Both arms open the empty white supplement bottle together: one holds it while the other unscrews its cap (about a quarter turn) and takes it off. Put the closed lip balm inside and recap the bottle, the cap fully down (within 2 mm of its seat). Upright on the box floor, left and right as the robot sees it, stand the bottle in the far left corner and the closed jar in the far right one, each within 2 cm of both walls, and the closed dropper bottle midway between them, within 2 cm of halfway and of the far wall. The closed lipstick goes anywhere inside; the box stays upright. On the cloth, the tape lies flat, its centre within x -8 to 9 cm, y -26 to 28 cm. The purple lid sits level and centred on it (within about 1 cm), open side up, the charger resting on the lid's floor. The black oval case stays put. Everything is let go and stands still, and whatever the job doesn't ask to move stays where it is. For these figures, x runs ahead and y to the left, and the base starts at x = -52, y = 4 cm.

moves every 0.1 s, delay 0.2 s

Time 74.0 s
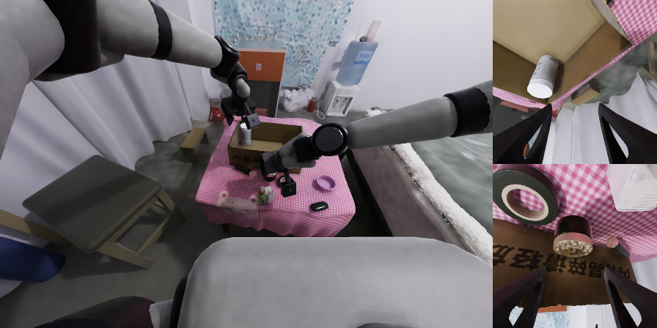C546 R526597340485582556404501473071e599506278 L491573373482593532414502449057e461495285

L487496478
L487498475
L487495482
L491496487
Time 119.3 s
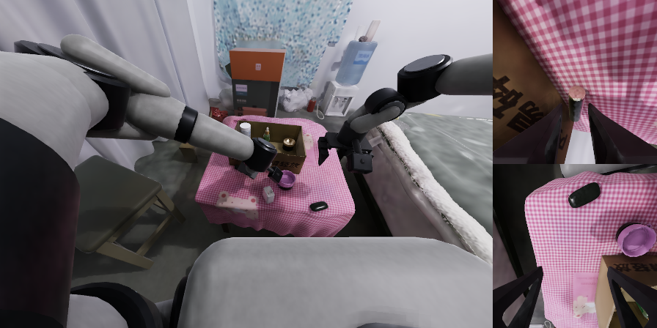C546 R572584326501600500402501518079e607498259 L504610344481589541453528416032e454516294

L502505501
L501503500500500500469
L501501500500500500469
L501499500500500500481
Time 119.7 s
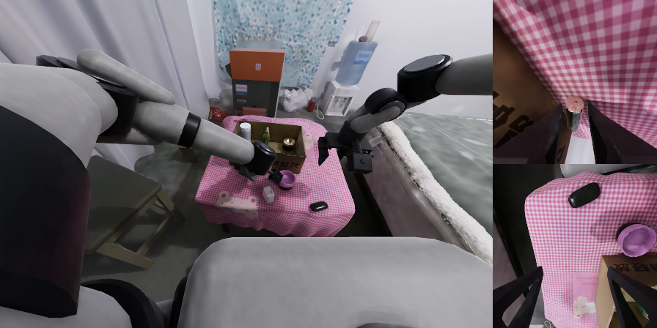C546 R572584326501600500402501518079e607498259 L505612344481589541453529416020e454518295

L501500500500500500481
L501500499500500500481
L498490497500499500490
L496481494500497500490
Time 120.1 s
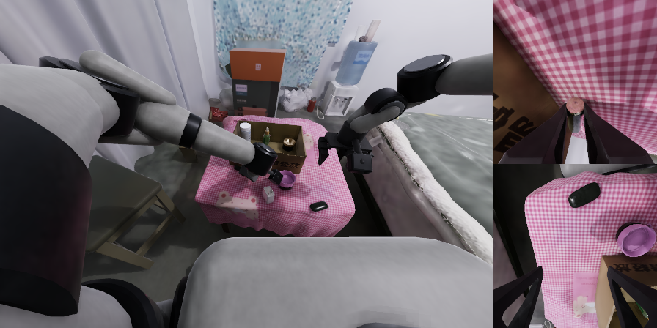C546 R572584326501600500402501518079e607498259 L505612344481589541453529416020e454518294

L495466491499494500490
L493455491500492500490
L498444495501493500490
L498442496500494500490
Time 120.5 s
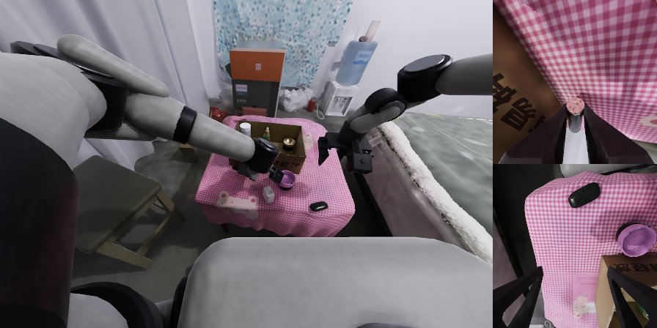C546 R572584326501600500402501518079e607498259 L504602340479590539458528414020e453512291

L502438505501495500490
L505439509501496500490
L510461521
L511482531
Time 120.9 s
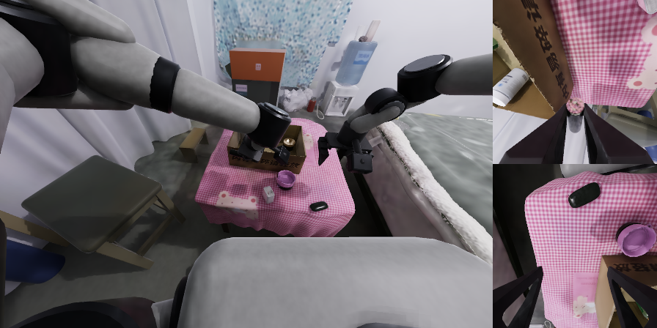C546 R572584326501600500402501518079e607498259 L504580341476589538464528411020e454500286

L513495533499499500490
L511499517
L512500519
L513506525
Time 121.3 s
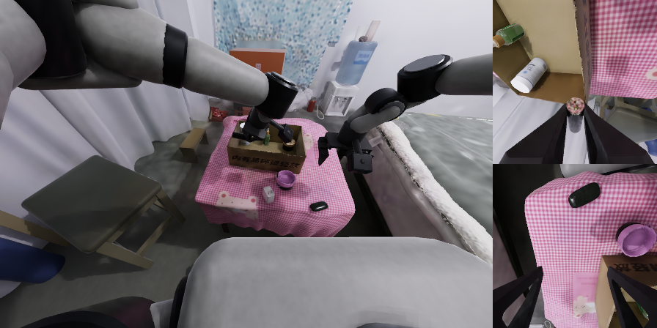C546 R572584326501600500402501518079e607498259 L507574353475589539467530410020e459498287

L515506534
L513504520
L513507519
L514511525
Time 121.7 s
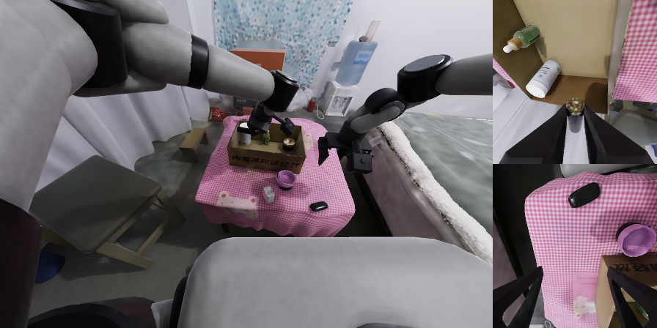C546 R572584326501600500402501518079e607498259 L511577364474589539467529410020e464502292

L514514531499499499490
L512510516
L509518507
L507527505
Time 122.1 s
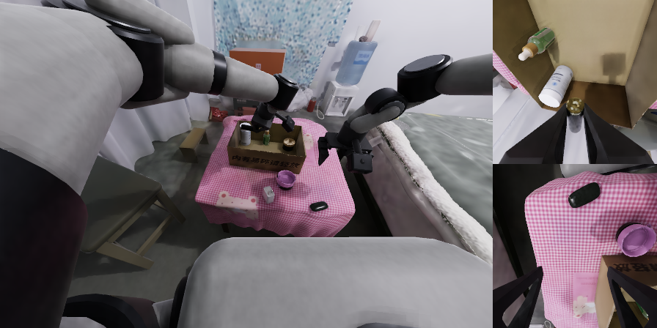C546 R572584326501600500402501518079e607498259 L514581374474589538468529410020e470508297

L505532506
L505522503
L503517501
L502515501
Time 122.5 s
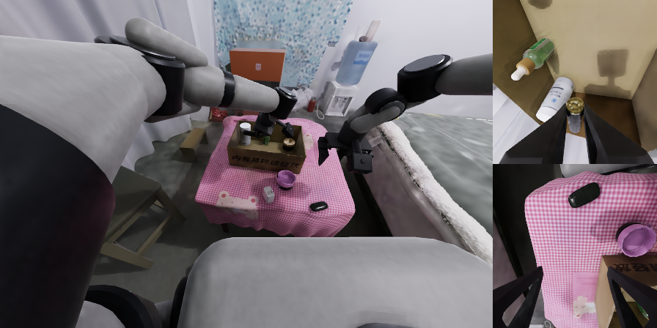C546 R572584326501600500402501518079e607498259 L516591376475589537468528410020e472514300

L500516500
L501514499
L502510500
L501507500
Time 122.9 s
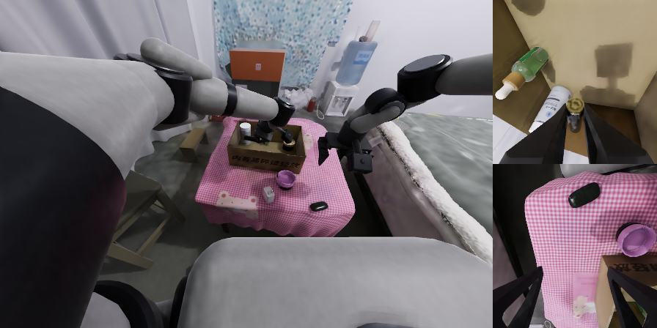C546 R572584326501600500402501518079e607498259 L516597376475590537467528410020e473518301

L500506500
L500506501
L500507500
L500507500
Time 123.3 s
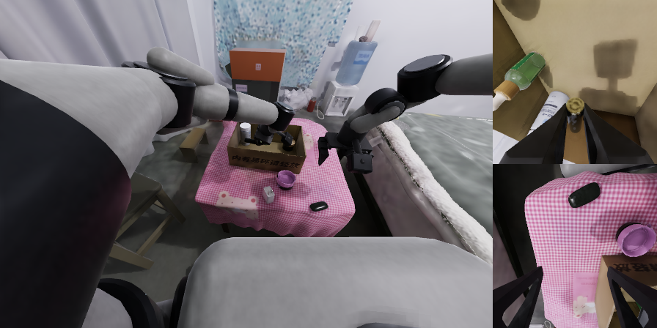C546 R572584326501600500402501518079e607498259 L516600376475590537467528410020e473520302

L500504500
hold
hold
hold
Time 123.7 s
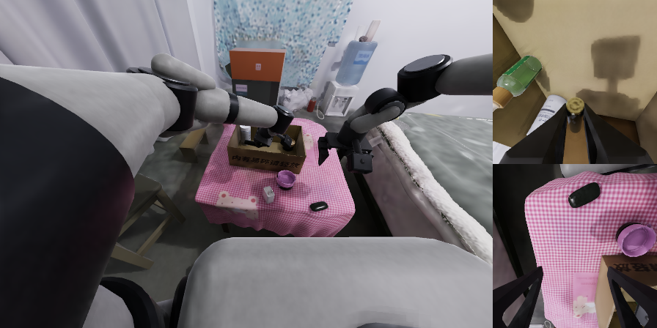C546 R572584326501600500402501518079e607498259 L516602376475590537467528410020e473522302

hold
L500505500
L500511500
L500518499
L500520499
L501516499
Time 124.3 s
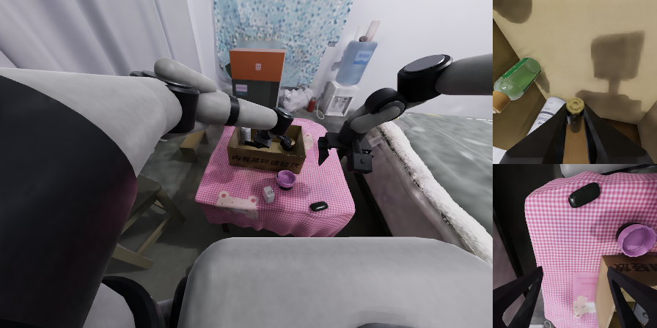C546 R572584326501600500402501518079e607498259 L516605376475589538467529410020e474524302

L501512499
L501508499
L500506499
L499503499500500500514
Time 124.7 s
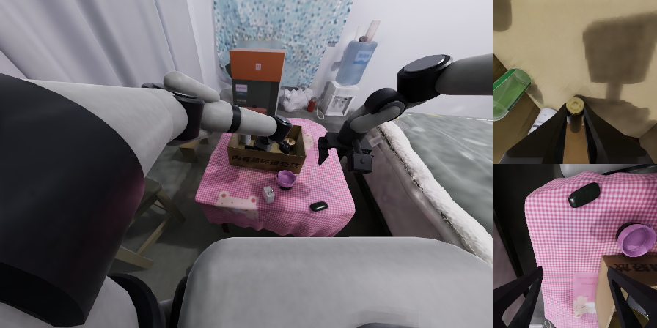C546 R572584326501600500402501518079e607498259 L516610376475589537467529410020e475527303

L500501500500500500512
L500501500500500500511
hold
hold
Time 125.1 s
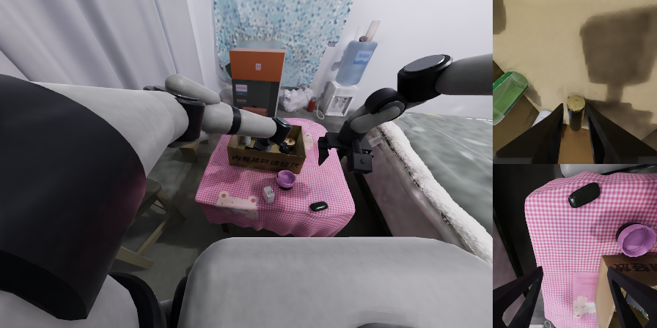C546 R572584326501600500402501518079e607498259 L516611376475589538467529410030e475527303

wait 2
L500491500
L500482500
L499470498
L495461499
L495463500
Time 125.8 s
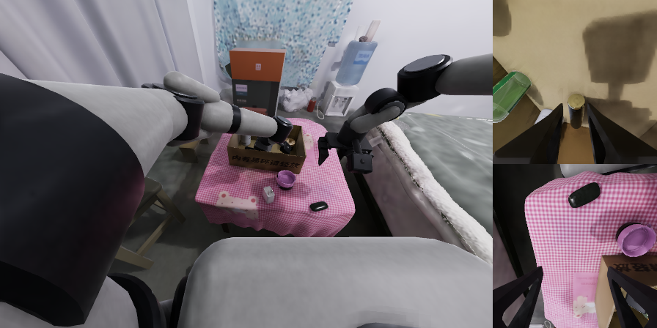C546 R572584326501600500402501518079e607498259 L517607375475589538466528410030e474524303

R495500499500498500496 L490465497500499500511
R489500498500496500500 L486467492499500500511
R484501497500495500500 L482464492499500500507
R488501497500497500500 L487476496
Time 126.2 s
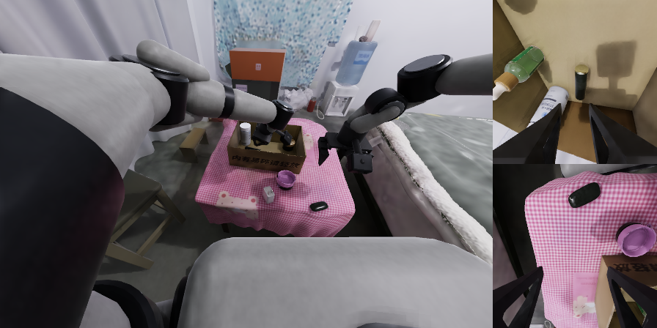C546 R571584325501600500401501517076e607498259 L514594374475589538466528410039e470516300

R483501497500495500490 L484480494500499499514
R474500496501493500490 L480480487499499499514
R466502494500491500494 L473475485499499499509
R479500497500495500500 L480481494
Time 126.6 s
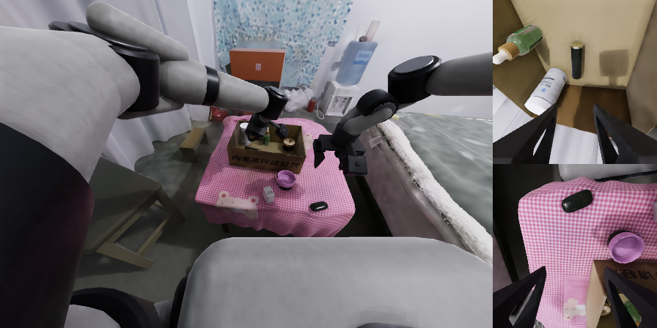C546 R564584323501600499400501509065e606498261 L508586370476590537466528410052e463509295

R478500498500495500488 L478487491500499500516
R469500496501492500488 L475489484499500500516
R460501493501489500493 L467485482499500500510
R475501496500494500500 L477487492
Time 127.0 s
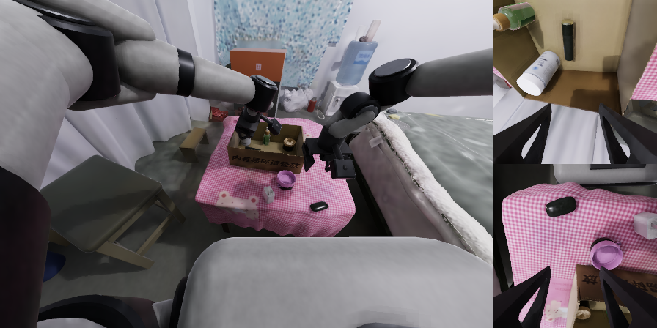C546 R554585321501600500400501500053e603497265 L499580366476590537466528410067e456504290

R478501497500494499491 L479489491
R471501495500492499492 L478490486
R461501494500490500495 L470486484
R475502494500494500500 L478488492
